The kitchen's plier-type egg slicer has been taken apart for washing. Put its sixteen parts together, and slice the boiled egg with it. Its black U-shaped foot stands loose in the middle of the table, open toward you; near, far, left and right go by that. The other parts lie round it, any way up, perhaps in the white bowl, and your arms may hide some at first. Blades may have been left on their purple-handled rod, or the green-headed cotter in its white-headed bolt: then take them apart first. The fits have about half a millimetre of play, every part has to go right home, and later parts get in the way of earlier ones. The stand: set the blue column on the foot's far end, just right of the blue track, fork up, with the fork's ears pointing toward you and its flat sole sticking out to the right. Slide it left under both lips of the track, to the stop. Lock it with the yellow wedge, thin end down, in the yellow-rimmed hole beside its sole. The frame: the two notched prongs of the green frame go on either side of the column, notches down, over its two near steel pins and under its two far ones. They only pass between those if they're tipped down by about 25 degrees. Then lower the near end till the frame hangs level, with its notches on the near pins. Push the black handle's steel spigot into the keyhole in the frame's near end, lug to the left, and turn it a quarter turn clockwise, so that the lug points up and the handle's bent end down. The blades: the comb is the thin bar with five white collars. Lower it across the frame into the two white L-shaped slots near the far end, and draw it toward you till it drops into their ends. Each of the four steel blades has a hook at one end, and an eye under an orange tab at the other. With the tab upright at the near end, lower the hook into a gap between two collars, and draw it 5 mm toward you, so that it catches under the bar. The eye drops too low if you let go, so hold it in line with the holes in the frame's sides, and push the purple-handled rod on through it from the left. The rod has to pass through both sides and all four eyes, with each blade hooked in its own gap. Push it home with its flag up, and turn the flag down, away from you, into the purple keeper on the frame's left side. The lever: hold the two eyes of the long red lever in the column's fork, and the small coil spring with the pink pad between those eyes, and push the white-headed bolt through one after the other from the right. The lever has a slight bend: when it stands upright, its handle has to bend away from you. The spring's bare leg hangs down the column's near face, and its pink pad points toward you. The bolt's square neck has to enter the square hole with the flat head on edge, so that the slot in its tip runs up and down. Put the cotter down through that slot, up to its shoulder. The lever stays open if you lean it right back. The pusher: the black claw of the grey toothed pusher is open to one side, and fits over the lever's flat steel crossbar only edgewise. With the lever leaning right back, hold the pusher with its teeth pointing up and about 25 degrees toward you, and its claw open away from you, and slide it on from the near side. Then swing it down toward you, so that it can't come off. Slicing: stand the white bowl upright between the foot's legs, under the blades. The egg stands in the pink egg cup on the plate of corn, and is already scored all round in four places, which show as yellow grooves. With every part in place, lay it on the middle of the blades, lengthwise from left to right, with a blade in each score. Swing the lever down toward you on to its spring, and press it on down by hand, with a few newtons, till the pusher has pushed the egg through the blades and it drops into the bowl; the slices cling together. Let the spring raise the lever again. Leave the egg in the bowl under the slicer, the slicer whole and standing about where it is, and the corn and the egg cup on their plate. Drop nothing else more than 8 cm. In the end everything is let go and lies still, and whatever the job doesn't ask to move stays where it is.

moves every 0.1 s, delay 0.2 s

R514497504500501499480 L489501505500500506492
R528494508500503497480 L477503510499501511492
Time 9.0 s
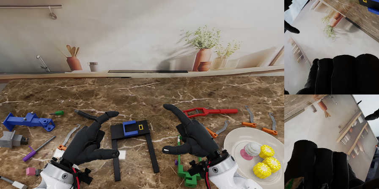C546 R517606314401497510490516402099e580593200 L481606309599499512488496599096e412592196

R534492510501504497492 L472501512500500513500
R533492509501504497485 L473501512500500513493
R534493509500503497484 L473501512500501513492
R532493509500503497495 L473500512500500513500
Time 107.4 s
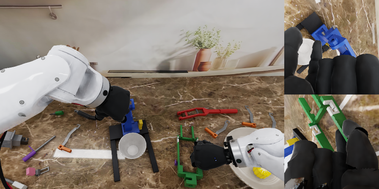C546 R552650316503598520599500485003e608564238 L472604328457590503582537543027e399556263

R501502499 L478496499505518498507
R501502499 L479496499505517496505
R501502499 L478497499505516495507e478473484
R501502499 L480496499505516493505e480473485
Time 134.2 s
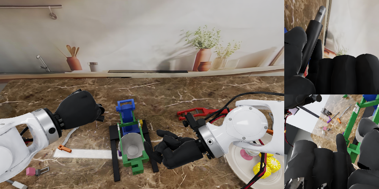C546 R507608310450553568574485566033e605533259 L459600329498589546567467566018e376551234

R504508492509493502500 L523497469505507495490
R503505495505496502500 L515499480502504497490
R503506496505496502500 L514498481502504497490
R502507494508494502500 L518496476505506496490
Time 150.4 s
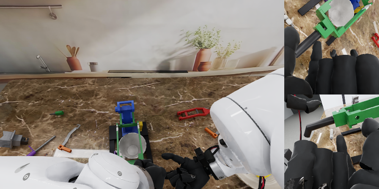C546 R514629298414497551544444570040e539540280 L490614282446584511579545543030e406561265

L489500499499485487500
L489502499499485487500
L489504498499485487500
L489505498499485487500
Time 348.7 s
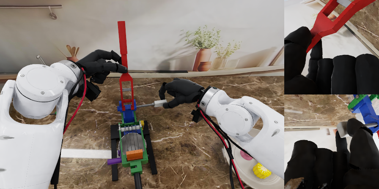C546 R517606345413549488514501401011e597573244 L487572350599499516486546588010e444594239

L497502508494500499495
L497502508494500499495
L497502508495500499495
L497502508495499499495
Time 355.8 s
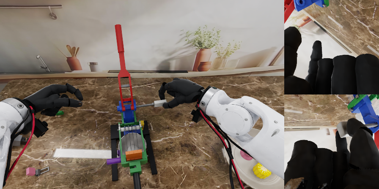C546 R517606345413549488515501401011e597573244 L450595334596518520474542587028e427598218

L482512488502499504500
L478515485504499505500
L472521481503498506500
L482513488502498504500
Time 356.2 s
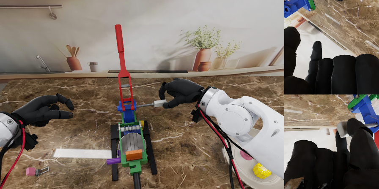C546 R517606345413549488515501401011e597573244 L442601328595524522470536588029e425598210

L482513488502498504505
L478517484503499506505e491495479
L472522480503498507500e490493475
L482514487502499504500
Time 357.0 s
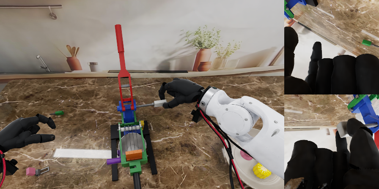C546 R517606345413549488515501401011e597573244 L427613317590534527464523590033e421595195

L482514488501499504500
L478516485504499505500
L472522480503498506500
L482514487501499504500
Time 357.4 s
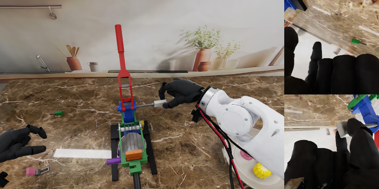C546 R517606345413549488515501401011e597573244 L420619311587539529462517591033e420593190

L482513487502499504500
L478516484504499506500
L474521481502498506500
L482514488501498504500
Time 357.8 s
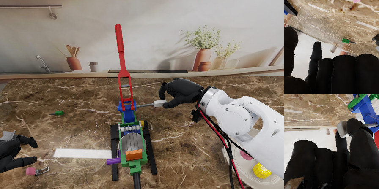C546 R517606345413549488515501401011e597573244 L412626306584543532460510591033e420591186

L485510490501499503500
L487509490502500503500
L486510490502499503500
L488508492501499503500
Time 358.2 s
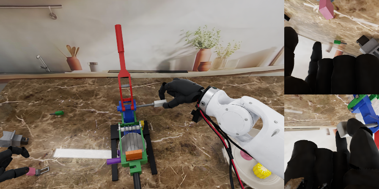C546 R517606345413549488515501401011e597573244 L406631301582547534459505591033e419590184

L490507494
L492505495501499502500
L492504496
L493504496501500501500
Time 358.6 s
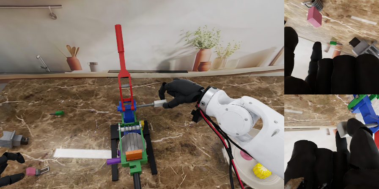C546 R517606345413549488515501401011e597573244 L402634298580548536458503591033e419590183

L493504496501500502500
L492503496
L495502497
L497501498
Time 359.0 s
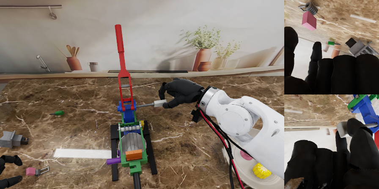C546 R517606345413549488515501401011e597573244 L400636297579549537458501591033e418590183

L498500499
L498499500
L498499500
L498499500
L498499500
L498499500
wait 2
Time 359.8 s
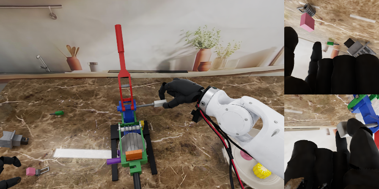C546 R517606345413549488515501401011e597573244 L399637296579549537457500590033e418589183

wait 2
L504508502
L508514504501499501500
L511516505
L508510504
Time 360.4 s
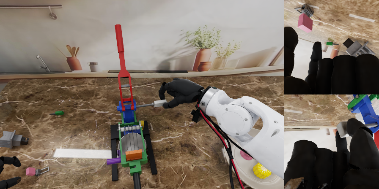C546 R517606345413549488515501401011e597573244 L399638296578550537457499590033e418590183

L506508503
L506508503
L507508502
L506507502
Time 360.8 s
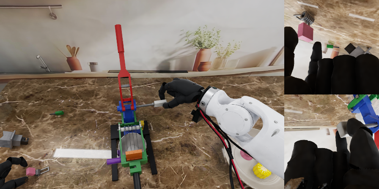C546 R517606345413549488515501401011e597573244 L402642298577550538456499590033e420591185

L504505502
L505501502500500499490
L506497503500500499490
L506497502500500499472
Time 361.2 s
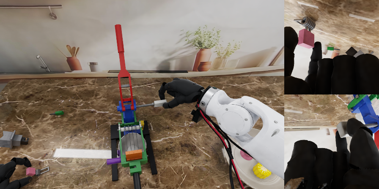C546 R517606345413549488515501401011e597573244 L403644298578550538456499590032e421592186

L504498501500500500477
L503500500500500500485
L503500501500500500485
L503500500500500500485
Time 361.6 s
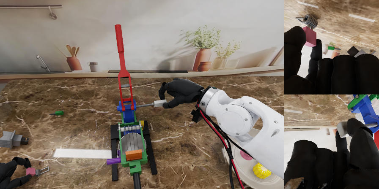C546 R517606345413549488515501401011e597573244 L404643299578550538456499590019e421592186

L502500500
L502501500
hold
hold
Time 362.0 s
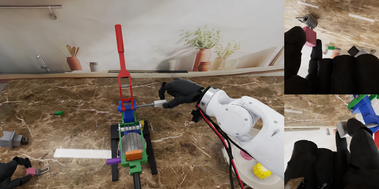C546 R517606345413549488515501401011e597573244 L404643299577550538456499590019e422592185

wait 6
L500484500
L501469500500501501490
L509462503504506507490
L518465505507510511490
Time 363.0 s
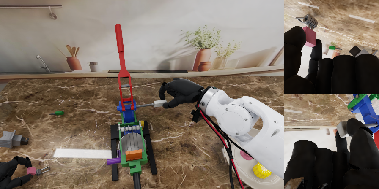C546 R517606345413549488515501401011e597573244 L405640299578550538456500590019e422591184

L525469506507512512490
L528472506507513512490
L529473507507514512490
L528474507507514513490
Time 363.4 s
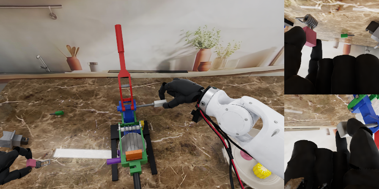C546 R517606345413549488515501401011e597573244 L412627301574559532470487594019e420589181

L528475507508514513490
L528475507508514512490
L529476507507513512490
L529476507507513513490
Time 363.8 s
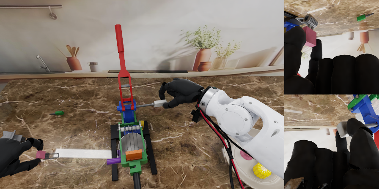C546 R517606345413549488515501401011e597573244 L423618303568569524492474596019e416588182

L529478506507514513490e480495509
L528479507508514512490e478494512
L529482507507514512490
L529483506507514512490
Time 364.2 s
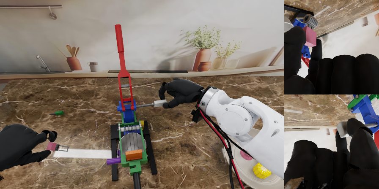C546 R517606345413549488515501401011e597573244 L434609306558579520515465593019e410587186

L529484506507514513490
L529485507507513513490
L529486507508513512490
L529487506508514512490e478492526
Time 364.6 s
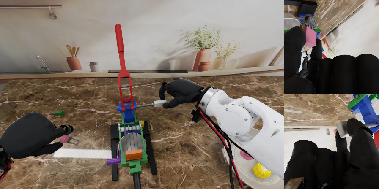C546 R517606345413549488515501401011e597573244 L445604309547587517539462584019e403586193

L529490506507514512490e477490528
L529492506507514513490
L530493506507514513490
L529493506507514513490
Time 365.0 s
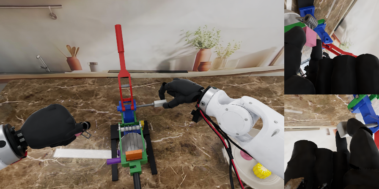C546 R517606345413549488515501401011e597573244 L456600311534592519560463571019e397584203

L529495506507514512490e489491535
L529497506507513512490e490489536
L528500506507513513490
L528500506507514513490
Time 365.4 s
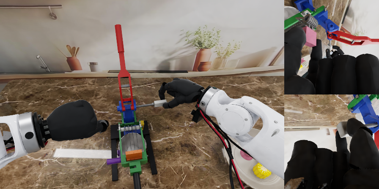C546 R517606345413549488515501401011e597573244 L468598314521595523579470554019e394582216

L528500506507514512490
L528501507506513512490e502488538
L528502506506513512490e502485539
L524502506507512512490
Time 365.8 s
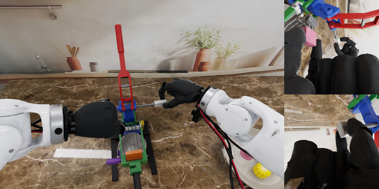C546 R517606345413549488515501401011e597573244 L479598316508595530592481535019e394579230

L517502503504508508490
L513502506502506506490
L510503509503505505490e501486521
L509503509503504504490e498484520
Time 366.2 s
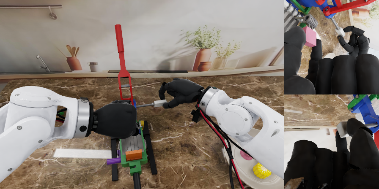C546 R517606345413549488515501401011e597573244 L487599318500593537598492520019e396575242

L504504507502503505490
L503502504501502503490
L501501504
L499503506e497491506
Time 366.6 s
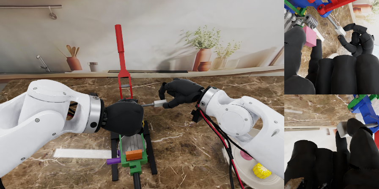C546 R517606345413549488515501401011e597573244 L490600321496592540599497515019e397571248

L499503507e496490507
L497503508
L498502506
L499501503
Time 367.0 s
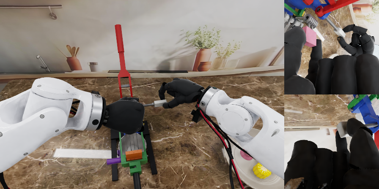C546 R517606345413549488515501401011e597573244 L491601323496592540599498514019e396569250

hold
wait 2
L500501502
L499502504
L499503504499500499490
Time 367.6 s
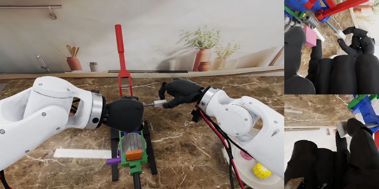C546 R517606345413549488515501401011e597573244 L490602325496592540599498514019e397568251

L499503504
L499502503
Le498495503
Le498495502
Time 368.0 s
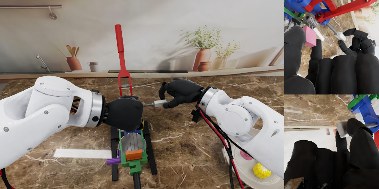C546 R517606345413549488515501401011e597573244 L490603326497592539599497514019e397568251

hold
hold
L498500500
hold
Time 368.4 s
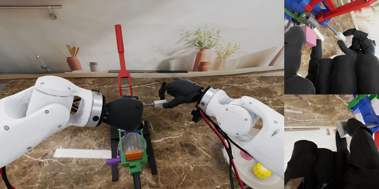C546 R517606345413549488515501401011e597573244 L490603326497592539599497514019e396567252

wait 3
L500500502
L500500504
L499500505
L499500506
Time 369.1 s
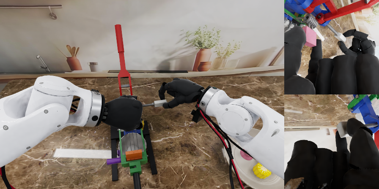C546 R517606345413549488515501401011e597573244 L490603327497592539599497514019e396567252

L499501506
L499501506
L500501505e499493505
L500500500
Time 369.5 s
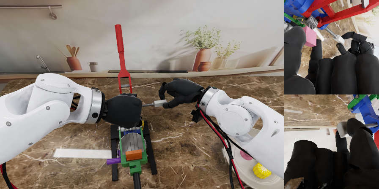C546 R517606345413549488515501401011e597573244 L489603328497592539599497514019e397567253

L500500500
hold
hold
hold
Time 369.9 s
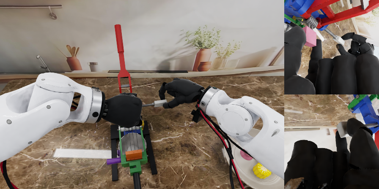C546 R517606345413549488514501401011e597573244 L489603329497592539599497514019e396565254

hold
L500500502
L500500503
L500500503
L500500503
L500500503
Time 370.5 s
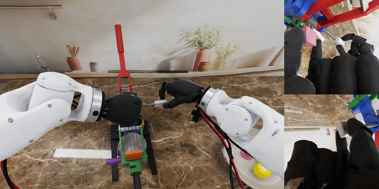C546 R517606345413549488514501401011e597573244 L489603330497592539599497514019e397565254

L499501504500499500490
L499500502
L500500501
hold
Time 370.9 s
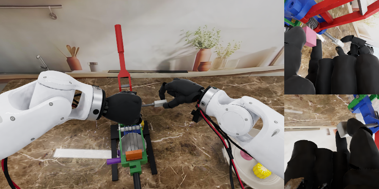C546 R517606345413549488514501401011e597573244 L489603331497592539599497515019e397565255

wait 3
R498500499
R496500498500501501493
R495500498
R494500498
R494499498
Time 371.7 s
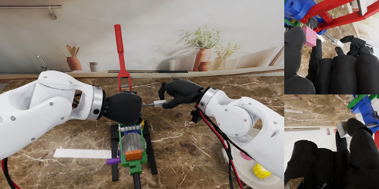C546 R516606344413548489514501401011e597573244 L489603331497592539599497515019e397565255

R493499498
R492500497
R491500497
R494501498
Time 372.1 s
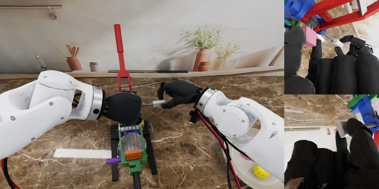C546 R515606344413548489513501401011e596574244 L489603331497592539599497515019e397565255

R494501498
R494501498
R494501499
R495501499
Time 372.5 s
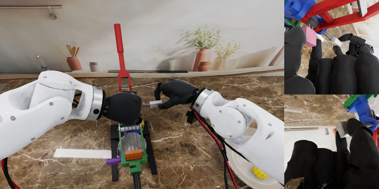C546 R512605344413548489513501401011e595575244 L489603331497592539599497515019e397565255

R496501499
R496501499
R495501498
R497501499
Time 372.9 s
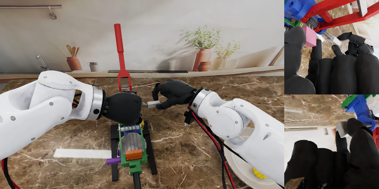C546 R511606343413548489514501401011e595575244 L489603331497592539599497515019e397565255

R498501499
hold
hold
hold
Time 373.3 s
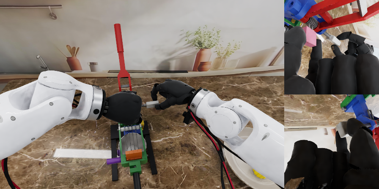C546 R510605343413548489514502401011e594575244 L489603331497592539599497515019e397565255

R499501500 L500500499
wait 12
R500501500
R498501500
R496501500
R495500499
R494500498
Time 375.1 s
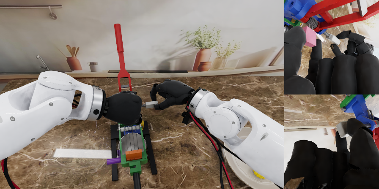C546 R509606343413548489513501401011e594575245 L489603331497592539599497515019e397565255

R494500497
R493500497
R492500497
R500500500500500500493
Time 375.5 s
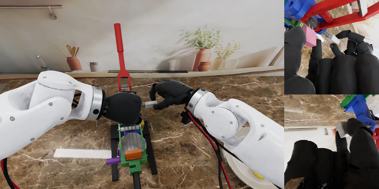C546 R508606344413548490513501401011e593576245 L489603331496592539599497516019e397565255

R500500500
hold
hold
hold
